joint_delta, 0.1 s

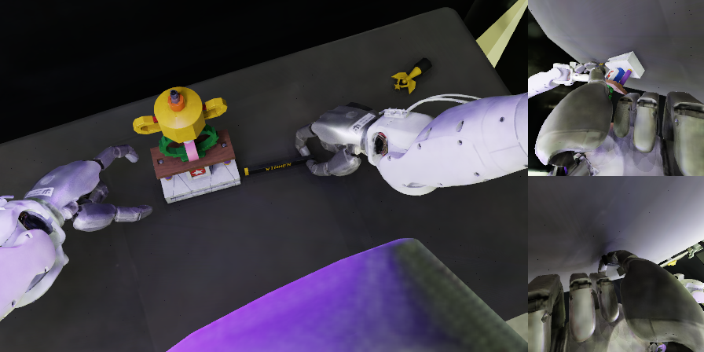R joints 100 -34 -63 83 -51 -35 3, 482 -170 13, 4 50 -86, -100 9 0, 4, tips -25 -90 193, -21 -98 190, -14 -76 99, 6 -79 90, 22 -88 79. L joints 104 -38 -55 82 -45 -20 14, 506 120 93, -4 -59 -81, 100 -4 -2, 79, tips -56 53 198, -54 145 199, -18 73 100, 1 74 93, 22 80 85. Camera 187 29 789, 35 -14 -93, -37 -93 0

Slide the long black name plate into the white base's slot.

R500500500500500500500496t500500500 L467517512460506496527503t500500500i500499500r500500500
